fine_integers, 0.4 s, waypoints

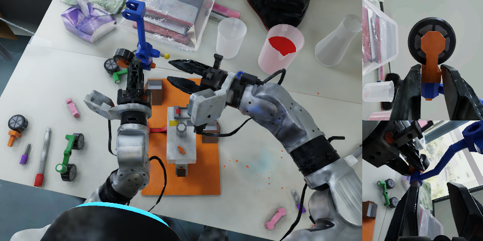R 344 11 265, 28 95 -10, 47 -5 88, 26. L 372 92 220, 99 17 3, -2 -6 100, 18. Camera 83 -44 682, 37 6 -93, 16 -99 0
34359,1099,26503,-8471,-20729,-20121,2576,37228,9184,22026,11457,12834,13918,1761

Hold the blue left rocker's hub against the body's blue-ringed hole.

34760,2023,28553,-9072,-15786,-17378,2692,37148,9256,22191,11394,12807,13871,418
